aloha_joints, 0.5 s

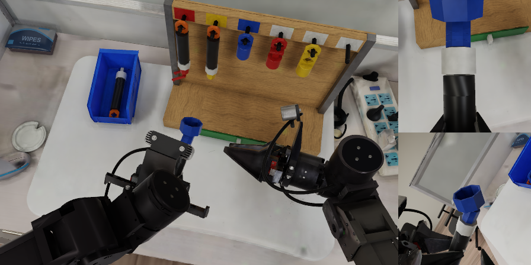R joints 21 87 68 11 -59 49, 339 -16 273, 17 98 -9, 50 -16 -85, 48. L joints -50 79 84 -57 -27 -32, 287 81 225, 65 -15 -74, -18 -98 4, 24. Camera 120 1 817, 40 8 -91, 19 -98 0
[-0.879, 1.377, 1.471, -0.990, -0.464, -0.557, 0.28, 0.363, 1.516, 1.180, 0.185, -1.024, 0.859, 0.55]

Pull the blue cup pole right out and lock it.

[-0.918, 1.340, 1.468, -0.924, -0.489, -0.431, 0.00, 0.367, 1.549, 1.248, 0.065, -1.087, 0.896, 0.55]
